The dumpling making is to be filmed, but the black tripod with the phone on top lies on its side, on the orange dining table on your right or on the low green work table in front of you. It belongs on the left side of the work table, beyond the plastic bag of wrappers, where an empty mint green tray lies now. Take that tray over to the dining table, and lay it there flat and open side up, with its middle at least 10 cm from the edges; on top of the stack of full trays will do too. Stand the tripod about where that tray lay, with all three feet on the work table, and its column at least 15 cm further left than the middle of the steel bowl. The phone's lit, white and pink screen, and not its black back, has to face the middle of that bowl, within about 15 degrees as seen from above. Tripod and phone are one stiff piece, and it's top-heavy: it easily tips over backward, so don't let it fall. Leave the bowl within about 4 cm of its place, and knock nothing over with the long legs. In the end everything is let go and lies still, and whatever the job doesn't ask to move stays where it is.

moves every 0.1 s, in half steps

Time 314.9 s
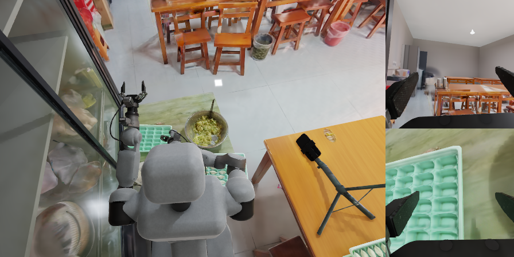C559 R450825425479573565595531496101e550759340 L418692439502461592599487492101e403774296

R523510508499502488500e498486517
R510504506e500494506
hold
hold
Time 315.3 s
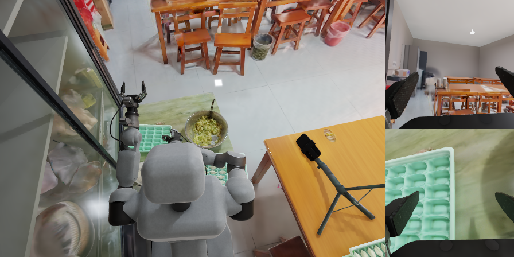C559 R453826426483574565596527495101e549758342 L418692439502461592599487492101e403774296

hold
hold
R488524509500500500460
R478548518500500500460
R482558519500502500460
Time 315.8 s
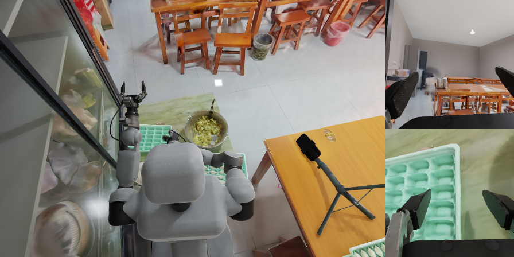C559 R449831429482573565596528495067e545759342 L418692439502461592599487492101e403774296

R492558517499502498469
R494556516499500498477
R492552517500500500486
R499534511500502500460
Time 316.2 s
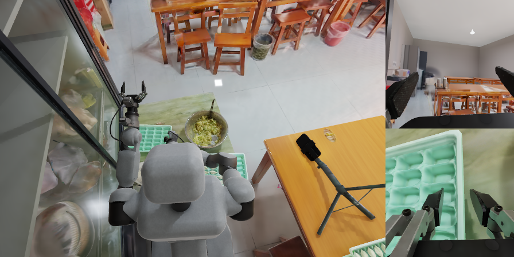C559 R447840432482573565596528495034e539759341 L418692439502461592599487492101e403774296

R502516501499502498460e493496506
R499504498500500500472e500494506
R500498500502500499491
R501500502500500500492
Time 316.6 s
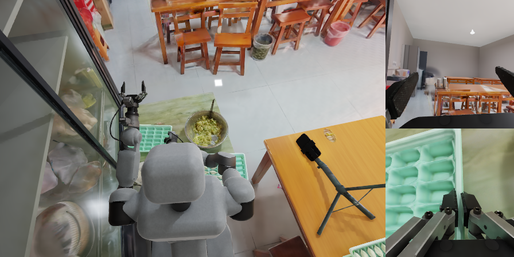C559 R447842432483574566596527495008e538759342 L418692439502461592599487492101e403774296

R500500500500500500492
hold
R504452499
R506406498
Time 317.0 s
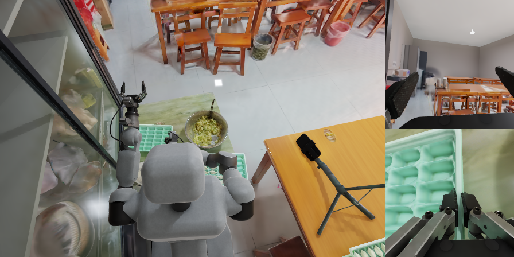C559 R449838431484574565596526494008e540758343 L418692439502461592599487492101e403774296

R508374498503502503492
R512374491503504503492
R521382484501506502492
R521380486501506502492e538466525
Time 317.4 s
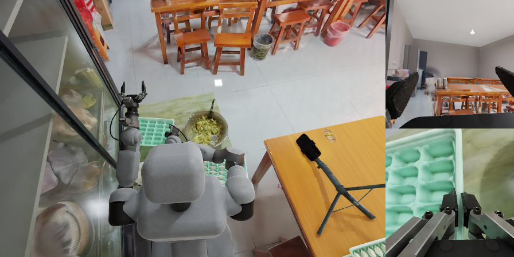C559 R454815430487574566596526489008e548754346 L418692439502461592599487492101e403774296

R521378486501506504492e536462528
R524378488503506503492
R510424491
R498470499
